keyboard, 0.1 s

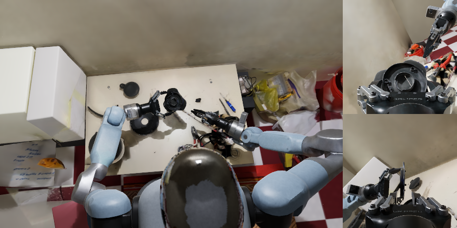R 92 1150 423, -86 15 48, 41 75 51, 31. L -6 1161 477, 92 19 33, 20 47 -86, 96. Camera 1329, -2 94 33, 100 2 0

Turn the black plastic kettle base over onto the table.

R> x1 L> x41
